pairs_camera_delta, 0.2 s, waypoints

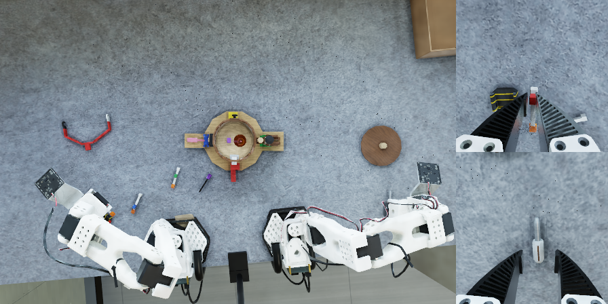R 343 112 665, 1 0 100, 100 7 -1, 23. L -245 91 642, -12 -8 99, 71 -70 2, 5. Camera 696, -1 -1 -100

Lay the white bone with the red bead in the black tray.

R: position x=+0 y=+0 z=+0 grip=-1 | L: position x=-30 y=+21 z=+15 rotation rx=-0.3 ry=+0.4 rz=-7.8 grip=-5
